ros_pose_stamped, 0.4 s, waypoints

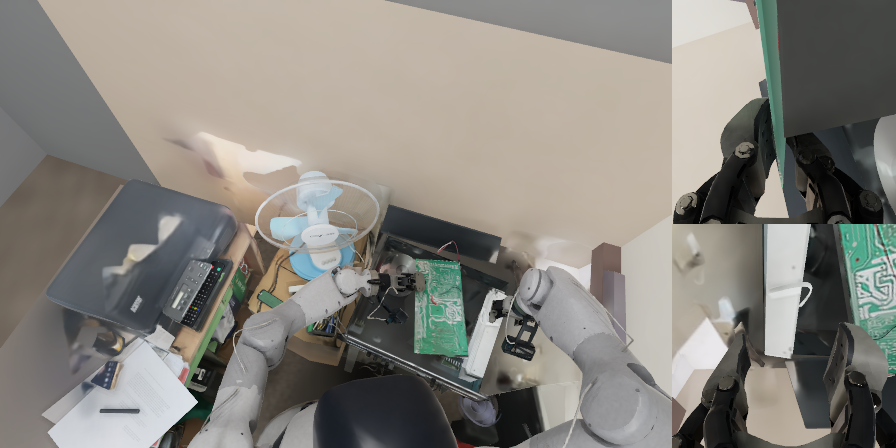R 385 -395 238, 1 1 -100, 26 96 1, 61. L 498 -194 165, 13 -98 -16, 19 18 -96, 6. Camera 66 57 1293, 48 2 -88, 7 -100 2
right_pose: {position: {x: 0.3854, y: -0.3947, z: 0.2383}, orientation: {x: 0.133, y: 0.991, z: 0.006, w: 0.002}}
right_gripper: {position: 0.0605}
left_pose: {position: {x: 0.4976, y: -0.1939, z: 0.1652}, orientation: {x: 0.031, y: 0.761, z: -0.638, w: 0.112}}
left_gripper: {position: 0.0062}

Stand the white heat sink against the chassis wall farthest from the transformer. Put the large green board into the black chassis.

right_pose: {position: {x: 0.3855, y: -0.3948, z: 0.2383}, orientation: {x: 0.133, y: 0.991, z: 0.006, w: 0.002}}
right_gripper: {position: 0.0619}
left_pose: {position: {x: 0.4961, y: -0.1995, z: 0.1461}, orientation: {x: 0.031, y: 0.761, z: -0.639, w: 0.112}}
left_gripper: {position: 0.0000}
